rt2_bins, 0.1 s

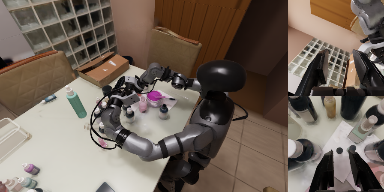R 419 34 84, 51 34 -79, 56 -83 0, 26. L 358 113 267, 34 -92 20, -27 -30 -91, 42. Camera 22 442 654, 41 -57 -72, -81 -59 0

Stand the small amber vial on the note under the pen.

0 129 128 126 128 128 128 174 128 128 128 128 128 128 121
